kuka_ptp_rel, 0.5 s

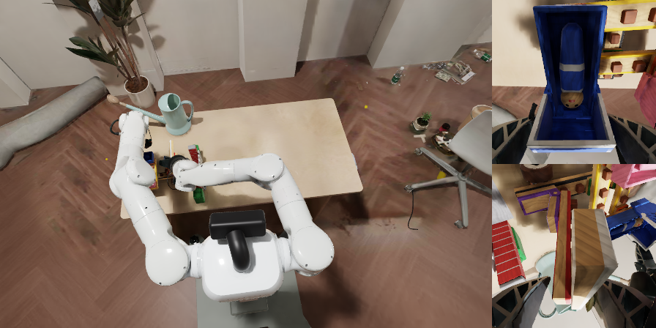R joints -2 -103 -15 -72 -35 19 51, 488 281 221, 68 38 -63, -8 89 45, 46. L joints -12 -62 66 -35 -33 3 -69, 536 501 176, -5 42 -91, -100 -9 1, 70. Camera -138 -21 1304, 46 -1 -89, -6 -100 -2

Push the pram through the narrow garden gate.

R: PTP_REL {A1 4.26, A2 8.92, A3 2.39, A4 -16.87, A5 1.57, A6 6.07, A7 6.63}
R: GRIP(47.1)
L: PTP_REL {A1 -8.88, A2 2.80, A3 0.42, A4 -7.08, A5 0.30, A6 3.88, A7 -1.01}
L: GRIP(70.7)
